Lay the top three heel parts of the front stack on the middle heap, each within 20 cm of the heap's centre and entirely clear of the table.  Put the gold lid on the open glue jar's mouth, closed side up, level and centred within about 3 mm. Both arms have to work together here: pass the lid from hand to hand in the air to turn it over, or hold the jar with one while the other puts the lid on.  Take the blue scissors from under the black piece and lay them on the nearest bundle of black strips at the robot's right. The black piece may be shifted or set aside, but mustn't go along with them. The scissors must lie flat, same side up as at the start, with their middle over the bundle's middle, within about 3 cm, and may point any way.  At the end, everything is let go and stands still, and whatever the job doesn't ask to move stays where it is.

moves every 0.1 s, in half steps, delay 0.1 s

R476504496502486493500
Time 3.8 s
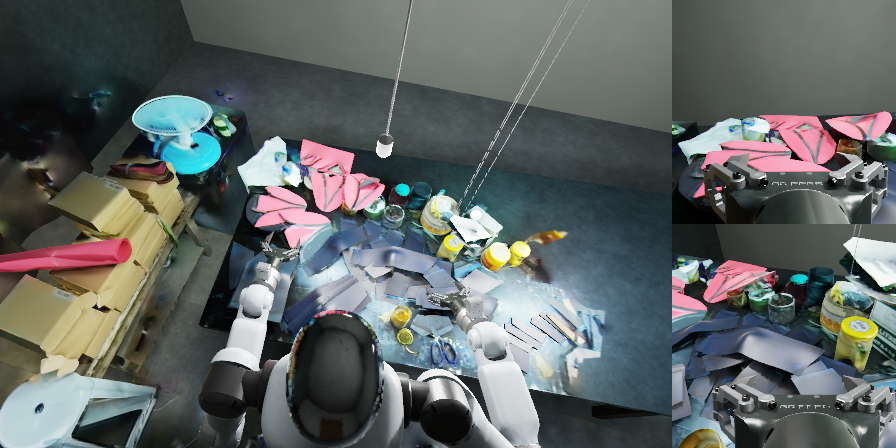C559 R595795367484558580598501519103e620746218 L460789413522524594597502476102e427786254

R453506493507470486500
R439512488506464484500e552436518
R441514488504464484500e552436526
R443516485504464484500
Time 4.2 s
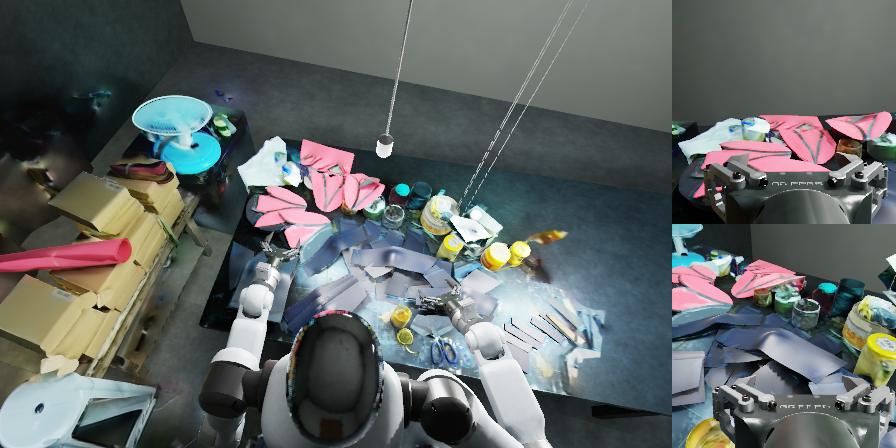C559 R586795367473556578592491538103e625740220 L460789413522524594597502476102e427786254

R443516487506464484500
R443516487506464484500
R444514489506464484500
R444510491506464484500
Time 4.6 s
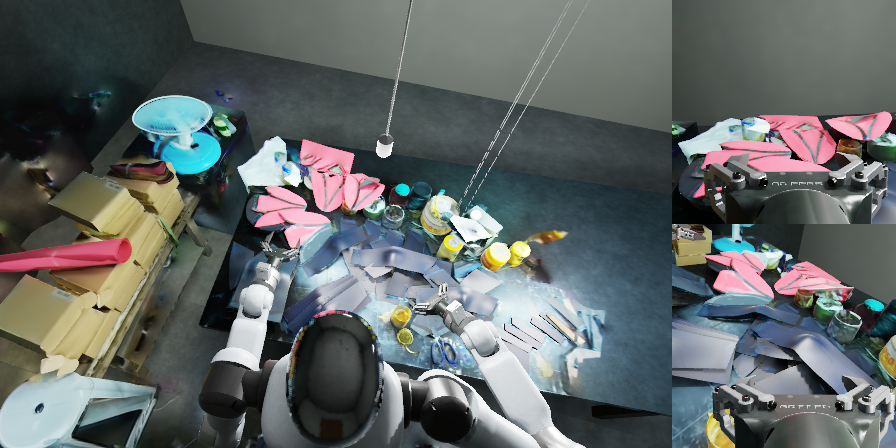C559 R574797364460556573578479559103e632732227 L460789413522524594597502476102e427786254

R444510491506464484500
R442510492506464484500
R444512489506464484500
R444510491508464484500
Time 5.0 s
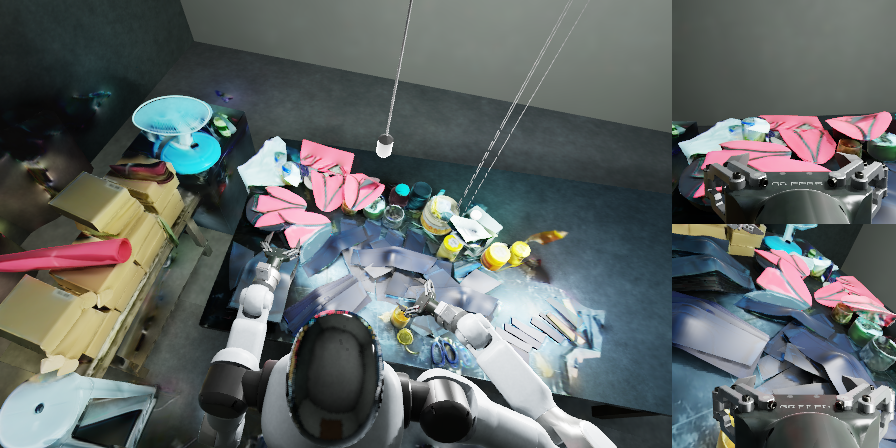C559 R562799362449558564557468575103e638728237 L460789413522524594597502476102e427786254

R445508493509464485500
R443506493509464485500
R443506495509466485500
R441506496509466485500
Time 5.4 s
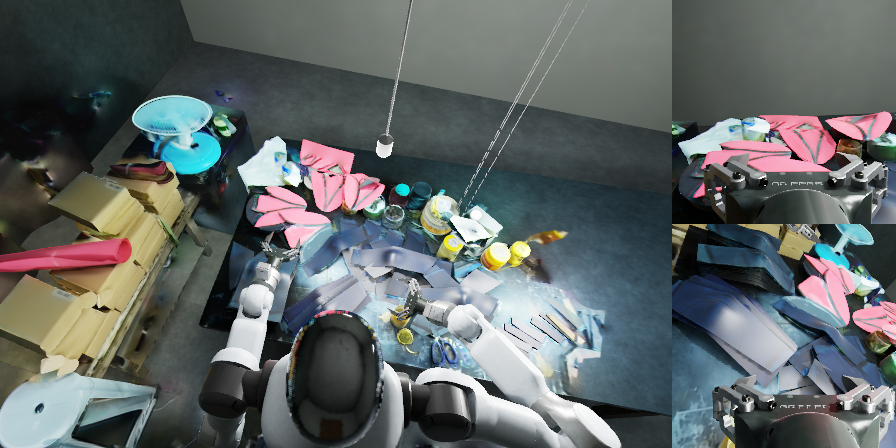C559 R549802359440562551528457586103e639732246 L460789413522524594597502476102e427786254

R443506495509466485500
R446506497509466487500
R448508496507464488500
R452512497507464486500
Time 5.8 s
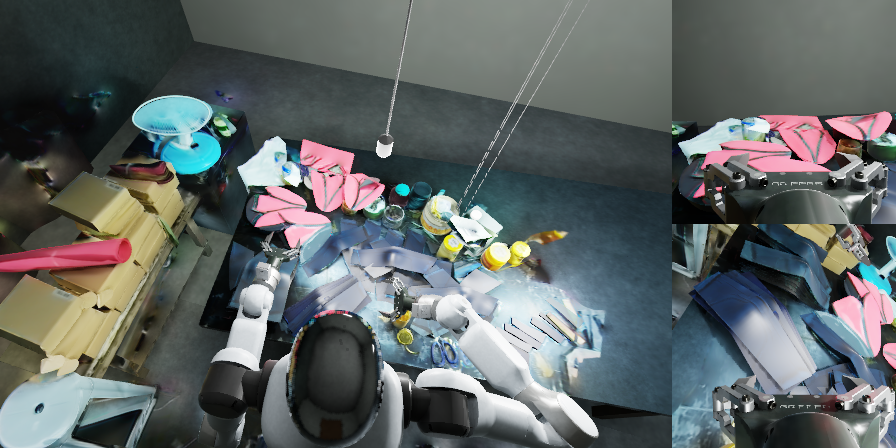C559 R540804357436565540504451587103e636742253 L460789413522524594597502476102e427786254

R455512501509466485500
R448526498508472490500
R443538495506476492500
R442544490502480493500
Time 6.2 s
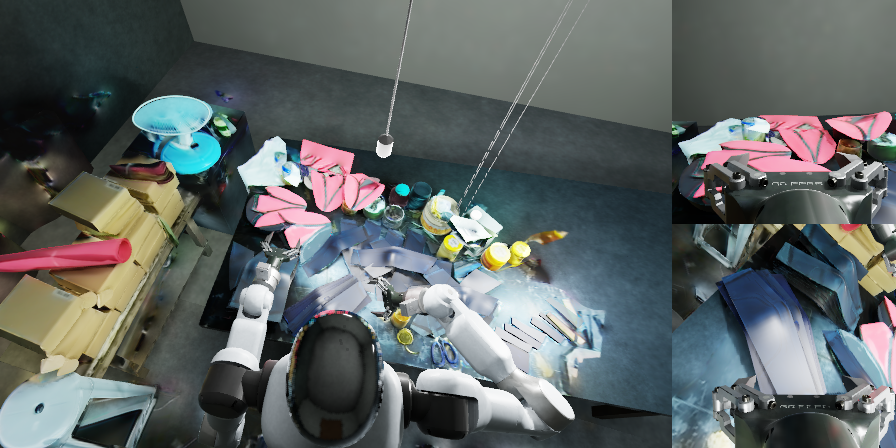C559 R529809356434570528477447582103e631752263 L460789413522524594597502476102e427786254

R457530494503486495500
R468528496503488495500
R476532496503488495500
R476530496501490496500
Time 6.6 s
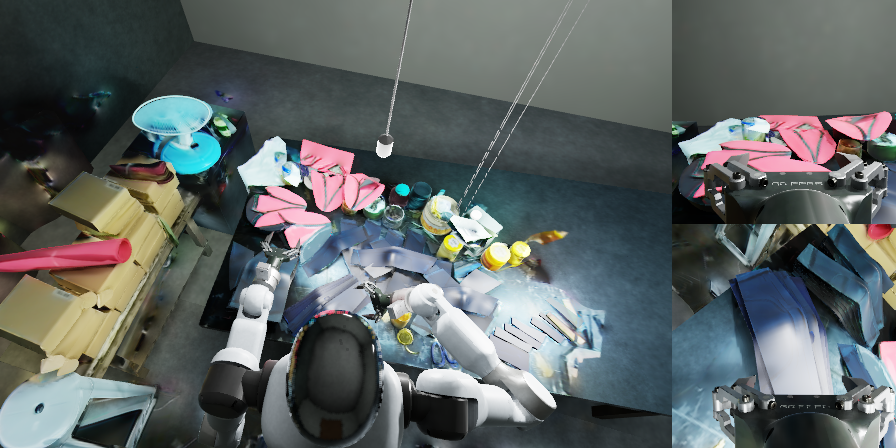C559 R523815355435572524469446578103e627758267 L460789413522524594597502476102e427786254

R483526496499492496500
R485518498501492498500
R489516499501494498500
R489514499500496498500
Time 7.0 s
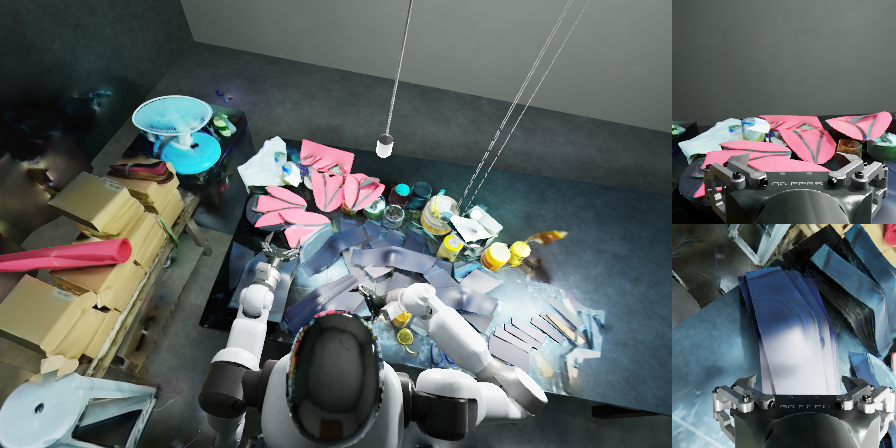C559 R519819354435574520463446576103e624761270 L460789413522524594597502476102e427786254

R489514499500496498500
R489514499501494498500
R491514498
R494508499
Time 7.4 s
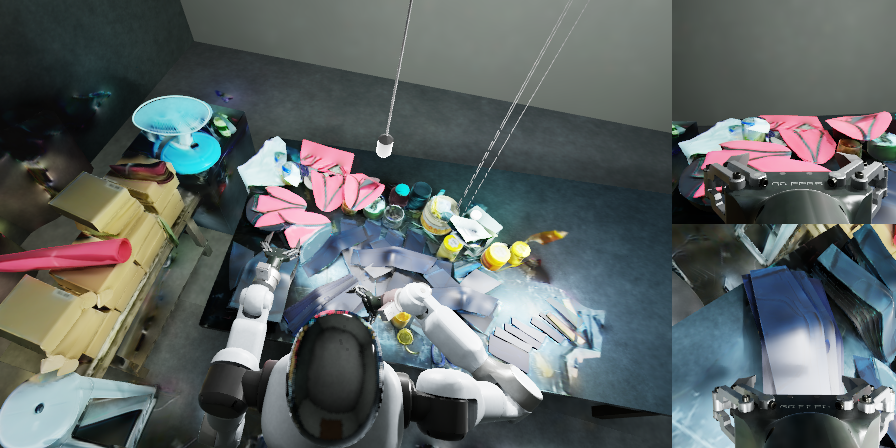C559 R518822354436574519459446574103e623763271 L460789413522524594597502476102e427786254

R498504500
hold
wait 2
R497506503
R493512504
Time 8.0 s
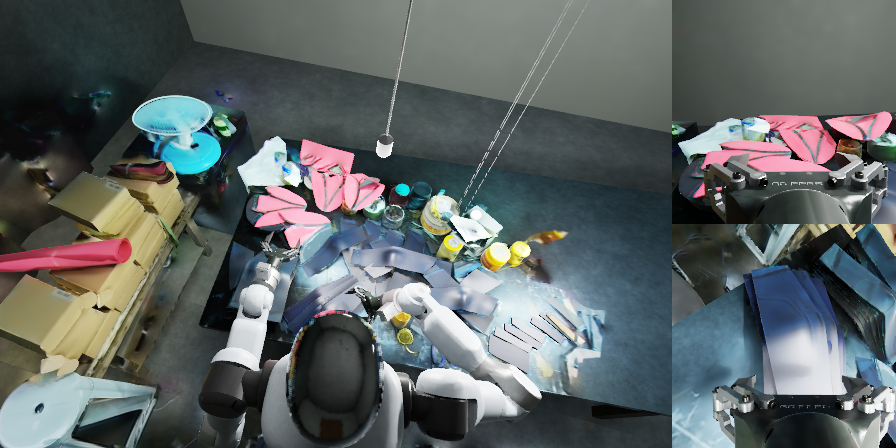C559 R517823354436575518459447574103e622763272 L460789413522524594597502476102e427786254

R495510503500498500500
R495510503
R495512505
R495512503
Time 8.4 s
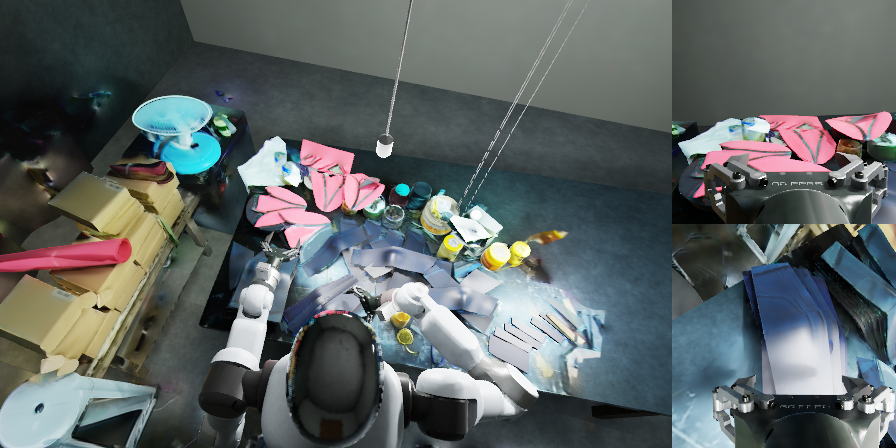C559 R516825355436575518458446573103e621765273 L460789413522524594597502476102e427786254

R495510505
R495510505
R495510503
R495510503
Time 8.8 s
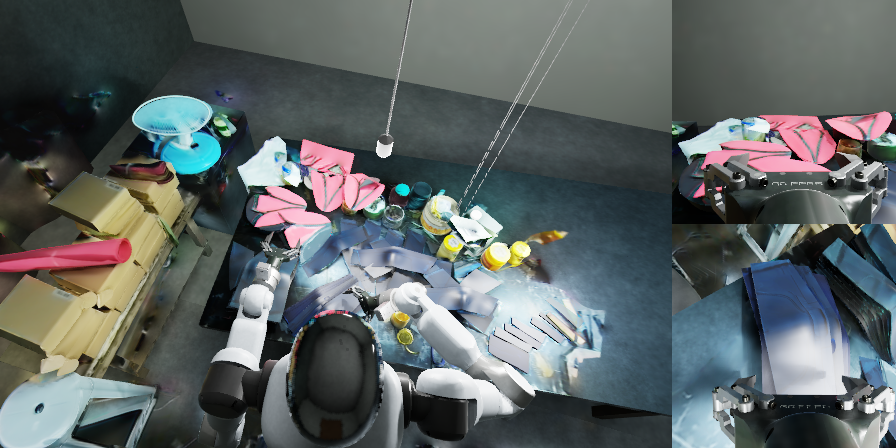C559 R515827355436575518458447573103e620766273 L460789413522524594597502476102e427786254

R491510506
R493508506
R493508506
R493510506
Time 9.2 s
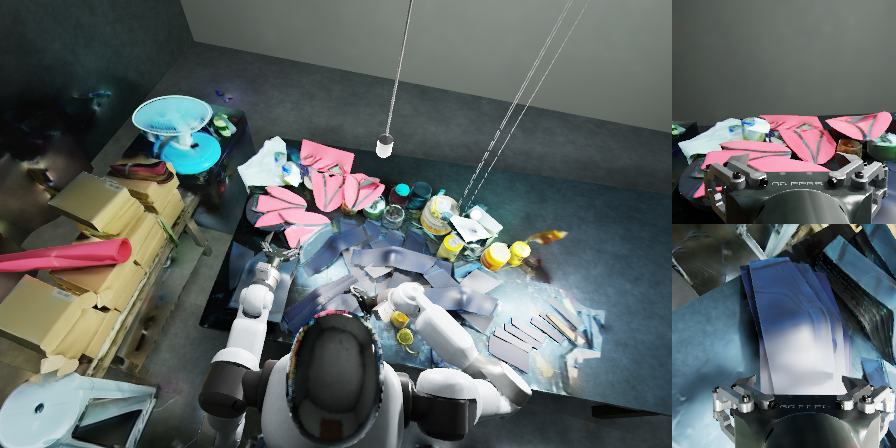C559 R514829356436575518458447574103e618767274 L460789413522524594597502476102e427786254

R493508506
R493508506
R491510506
R493508504
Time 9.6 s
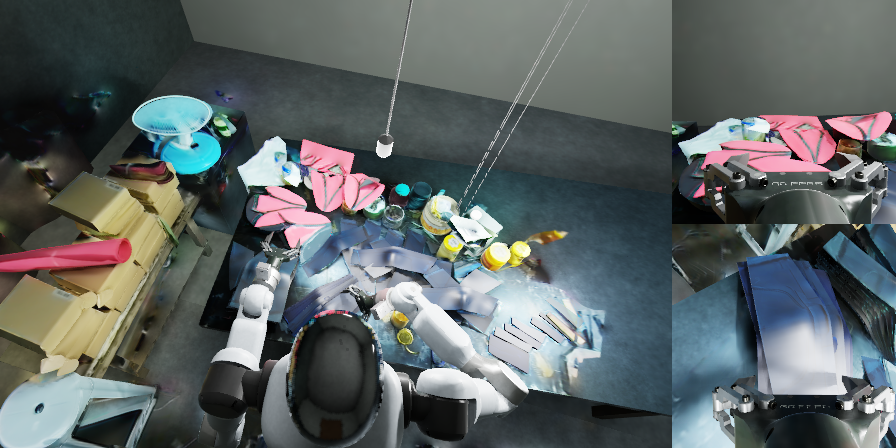C559 R513831357436575518458447574103e617768275 L460789413522524594597502476102e427786254

R493510504
R493510506
R493510504
R495510505
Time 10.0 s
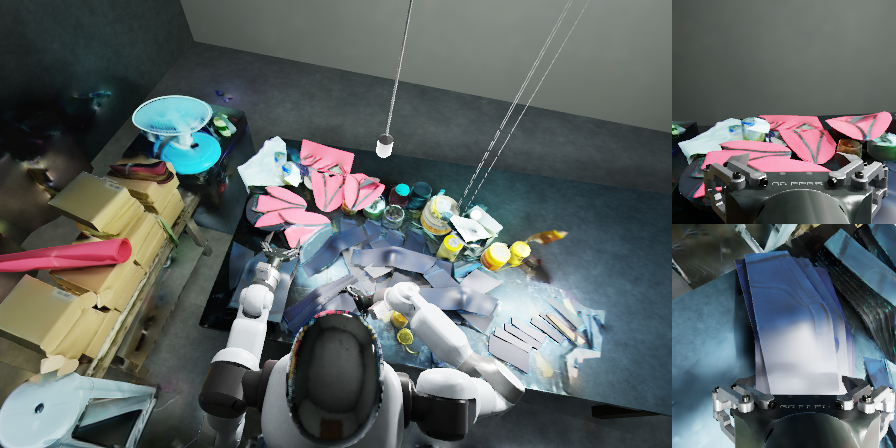C559 R511832358436575518458447574103e616769276 L460789413522524594597502476102e427786254

R493512506
R495510503
R496506501
R501506498
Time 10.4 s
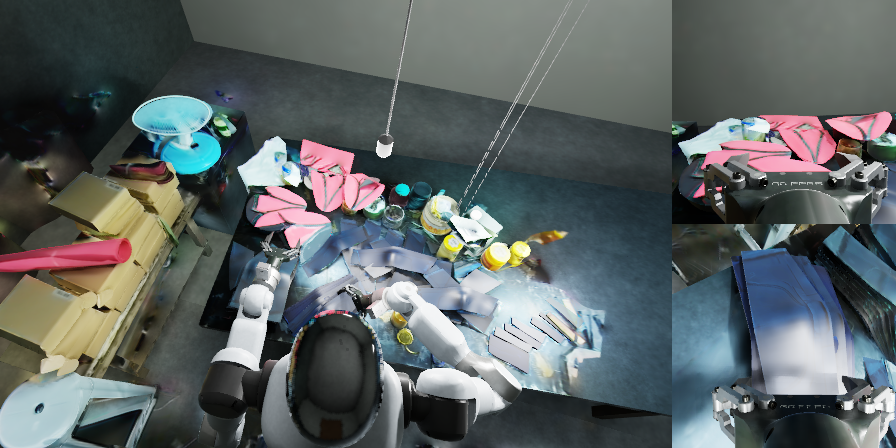C559 R510833359436574518458446573103e614770277 L460789413522524594597502476102e427786254

R500500500
hold
hold
hold
hold
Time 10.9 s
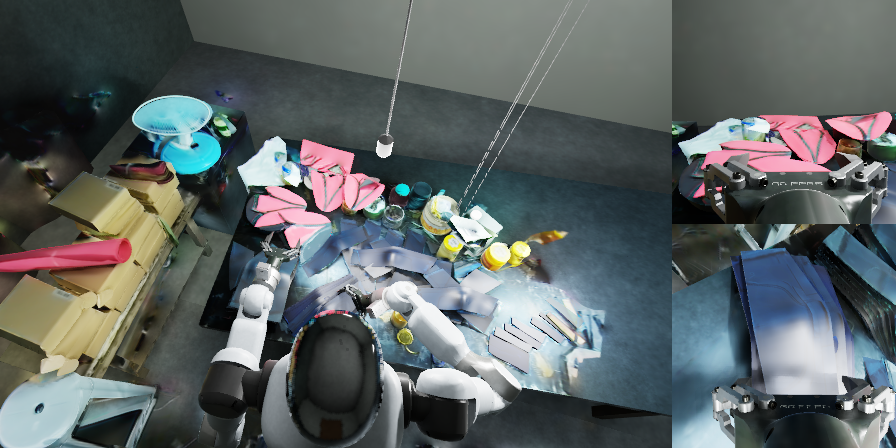C559 R510834359436575518458446573103e614770277 L460789413522524594597502476102e427786254

R500500500500500500479
R500500500500500500479
R500500500500500500485
R500500500500500500488
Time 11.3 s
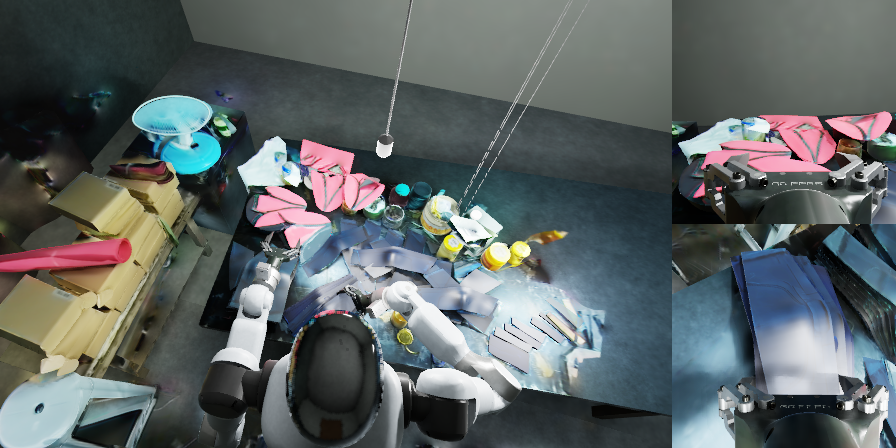C559 R510833359436575518458446573095e614770277 L460789413522524594597502476102e427786254

R500500500500500500488
R500500500500500500488
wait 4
R506486499
R511470495
R534436504502504500490
R553410514501510498490
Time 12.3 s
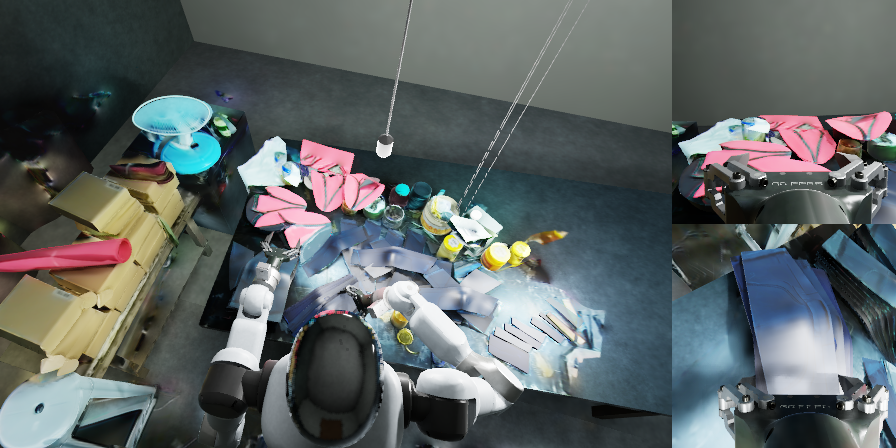C559 R512829358436575517459448575095e617768276 L460789413522524594597502476102e427786254

R566402525501512498490
R567404529501510498490
R567432539499518496490
R560454545499526494490
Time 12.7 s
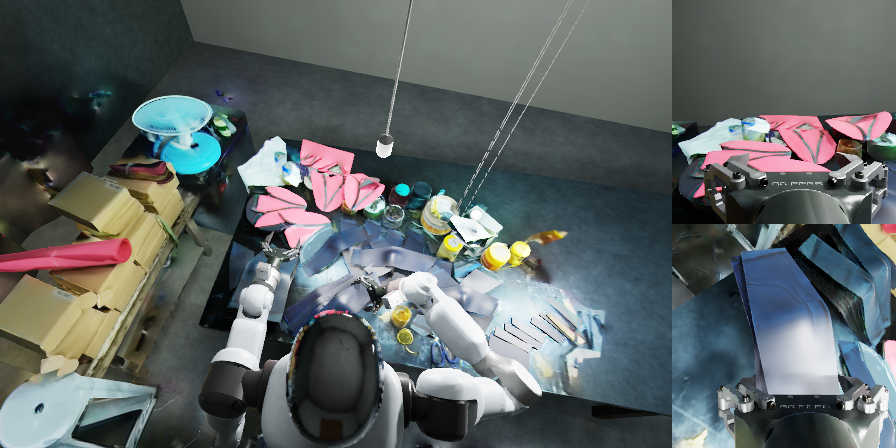C559 R524813362439576522464449578095e623762275 L460789413522524594597502476102e427786254

R540476529499518494490
R537484534497520495490
R546490546495526495490
R539492542497522497490
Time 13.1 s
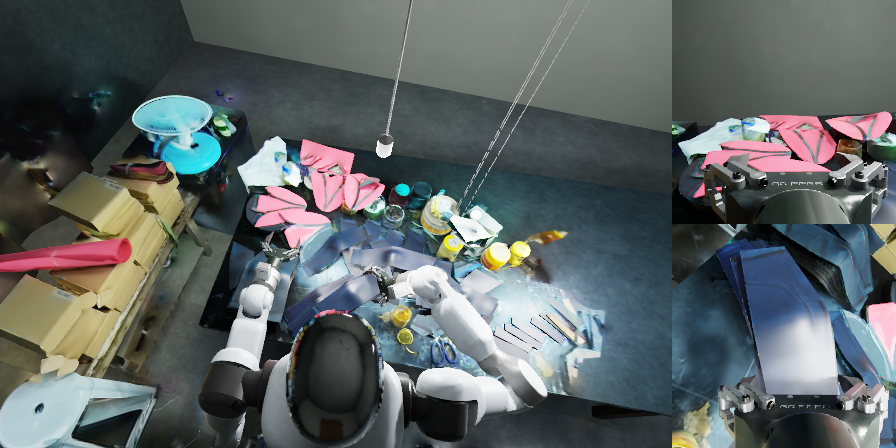C559 R533809369447580529476453585095e625760276 L460789413522524594597502476102e427786254

R539494542497522495490
R545496549496526493490
R540494546499522494490
R540496544497522497490
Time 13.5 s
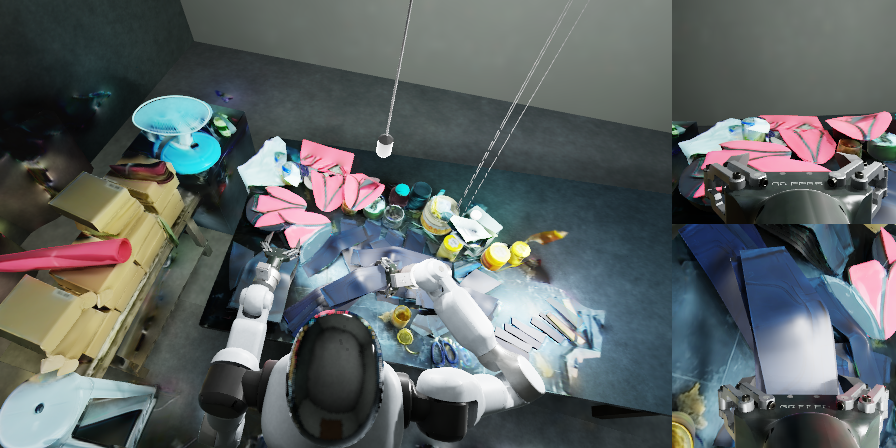C559 R543809379456583535490457590095e624760279 L460789413522524594597502476102e427786254

R547498550495526495490
R542496545497522495490
R540494546497522495490
R547498548496528493490
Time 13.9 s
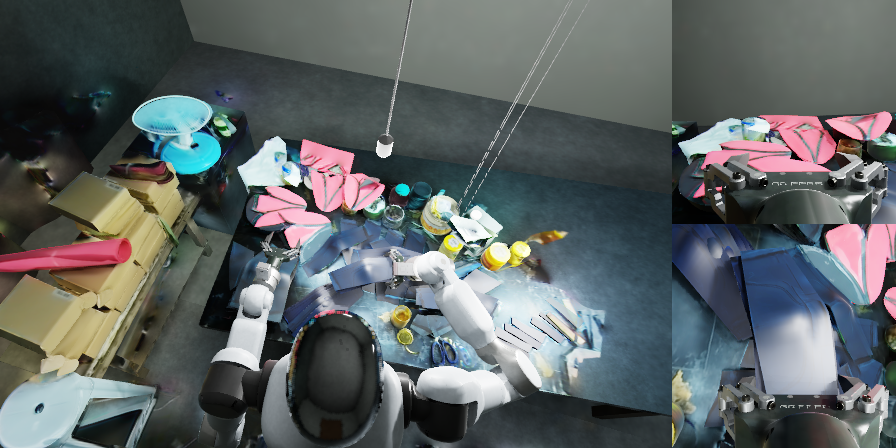C559 R550809386465585538502460592095e623760283 L460789413522524594597502476102e427786254

R539498542497522495490
R537500540495522495490
R547504550494530493490
R532502537497522495490
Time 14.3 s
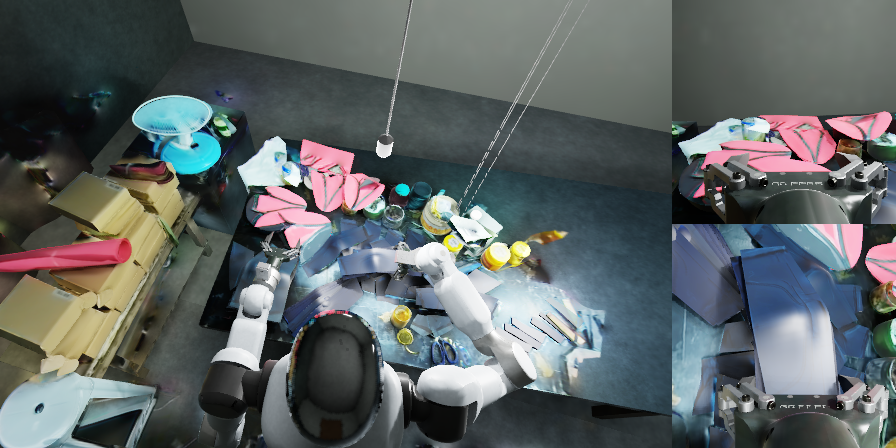C559 R560809396478589541520463591095e621760289 L460789413522524594597502476102e427786254

R526514529497514497490
R528526528498512499490
R527522524500508498490
R518524514500506498490
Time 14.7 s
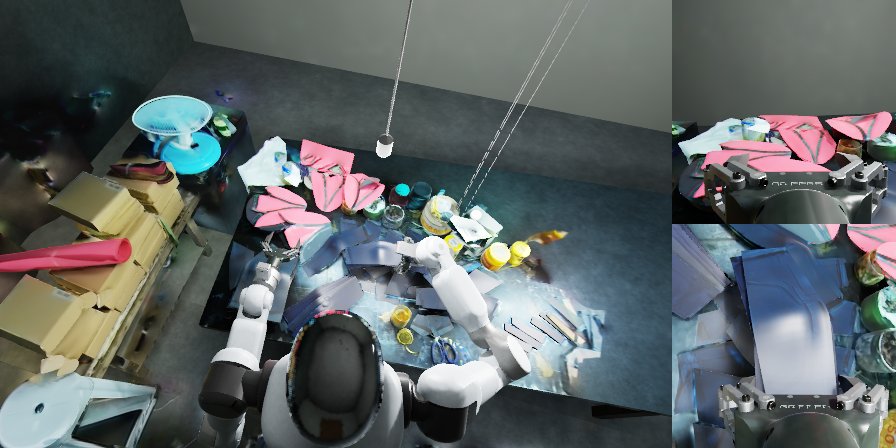C559 R565813401482590541526465590095e619761292 L460789413522524594597502476102e427786254

R511524512
R508528508e481522497
R508524506500502500490e480522495
R503520503
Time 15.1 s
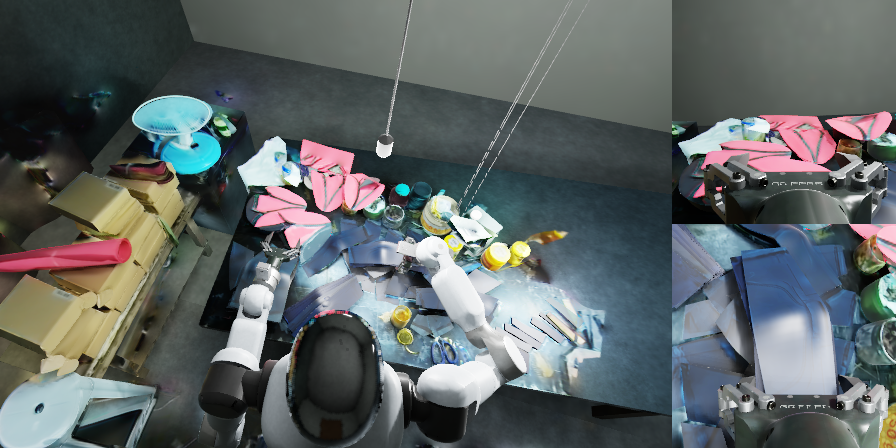C559 R567817403484590541528464589095e617763292 L460789413522524594597502476102e427786254

R505514503
R503514503
R503514503
R502514501e483518496
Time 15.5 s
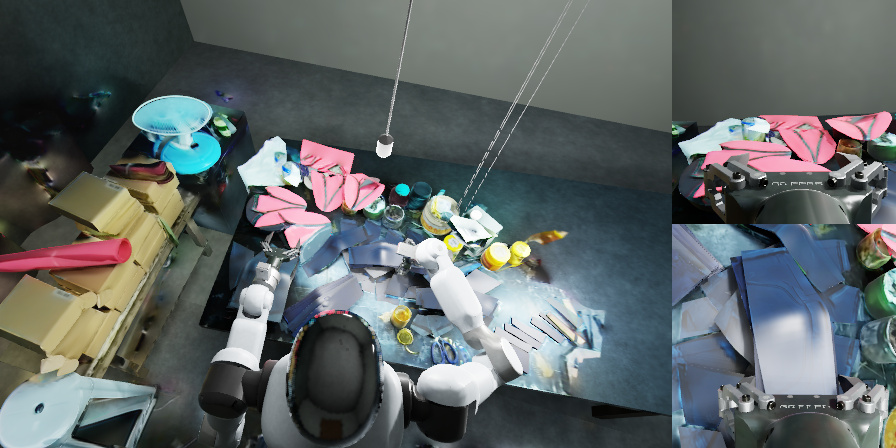C559 R567821403484590541529464589095e615765291 L460789413522524594597502476102e427786254

R502510501e482520494
R498504499
hold
R500504498500502500514
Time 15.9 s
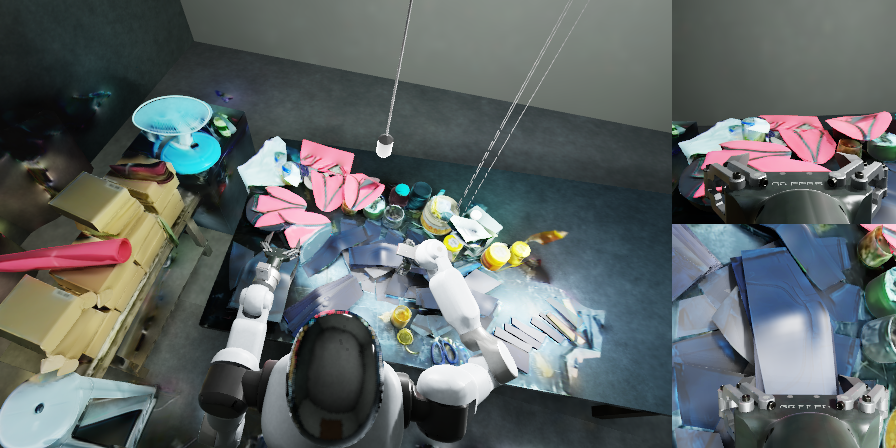C559 R568822404484590541529464589095e613767291 L460789413522524594597502476102e427786254

R500504498500502500508
R500502498500500500506
hold
hold
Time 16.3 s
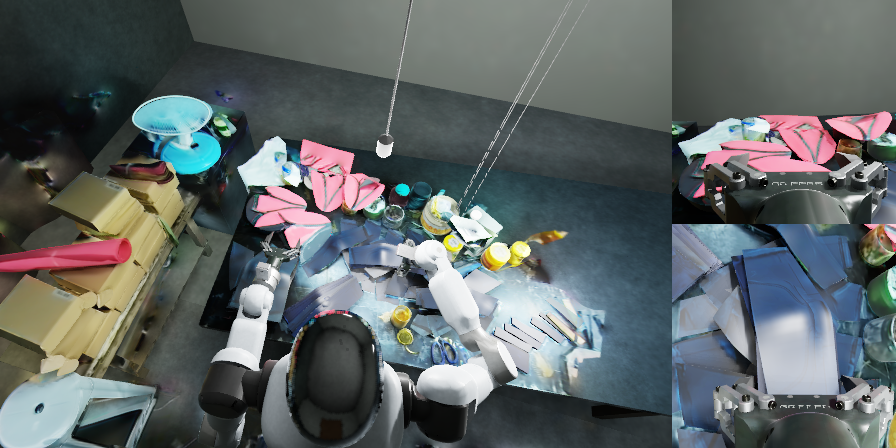C559 R568823403484590541529464589101e613767290 L460789413522524594597502476102e427786254

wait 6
R504478491500500502500
R508456482501498504500
R503446472501494506500
R493450465502492508500
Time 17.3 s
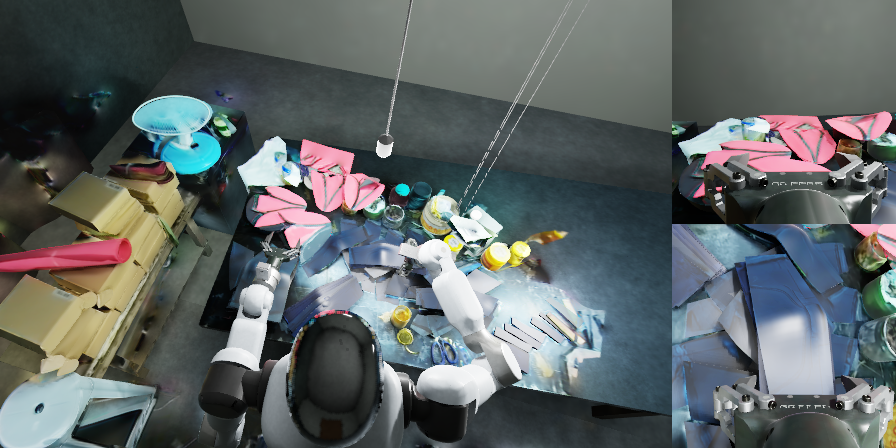C559 R568817401482589542529464589101e615766289 L460789413522524594597502476102e427786254

R469468456501482506500
R451484452501474504500
R445494454499474504500
R445498454499474504500
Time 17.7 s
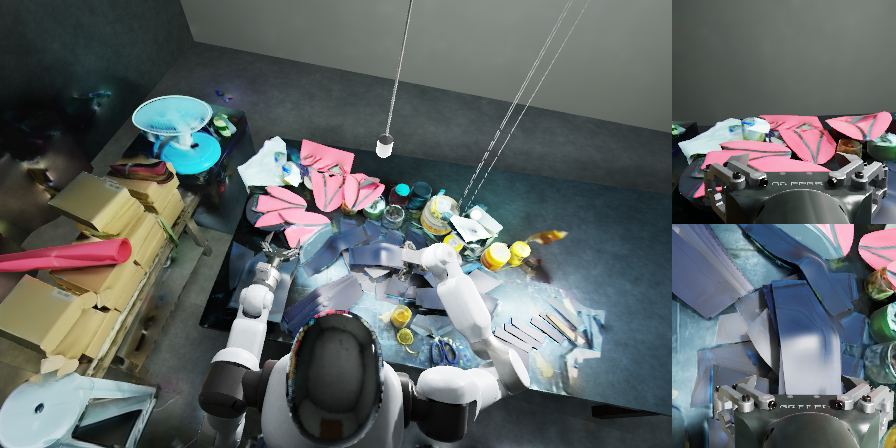C559 R562811393473588540518464592101e619764285 L460789413522524594597502476102e427786254

R443500452499474502500
R442500450499474502500e515486494
R441500451499472504500e518482498
R445498454500472502500
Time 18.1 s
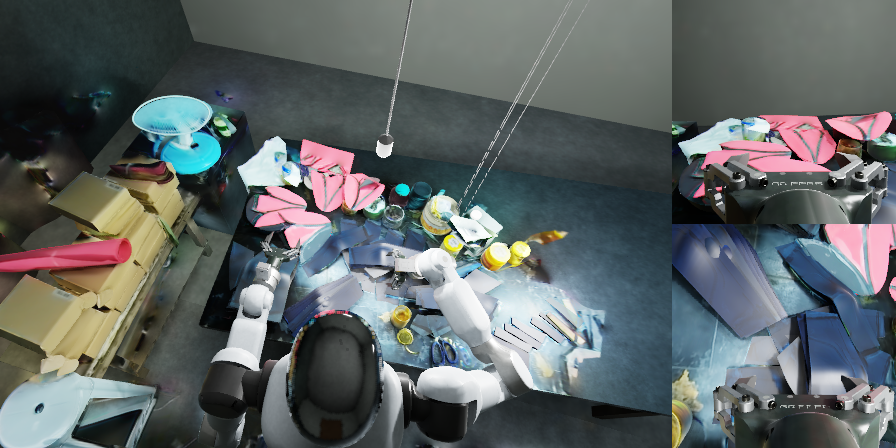C559 R549810383462587532500465594101e620763283 L460789413522524594597502476102e427786254

R443498454500474502500
R441496453499474504496
R439496451499472504500e511484510
R439498453499472504500e514480515
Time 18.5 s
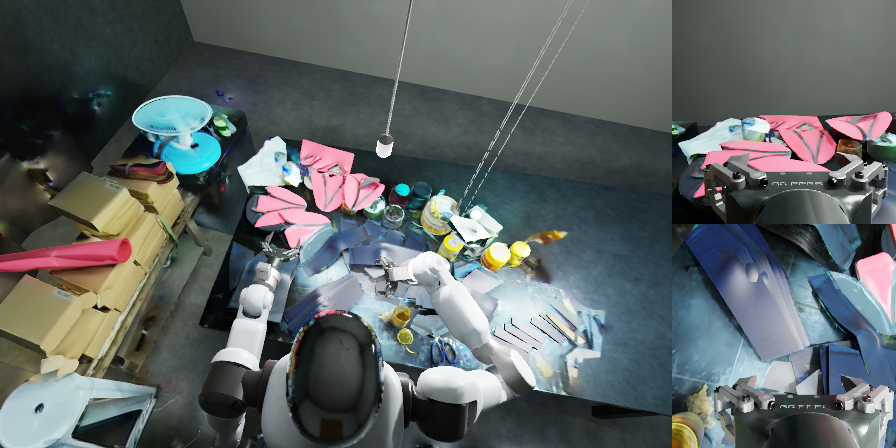C559 R539809375455586526486464592100e621762283 L460789413522524594597502476102e427786254

R445498454500472502500
R443498454501474504500
R441496453499474504500
R439496451499472504500e500488525
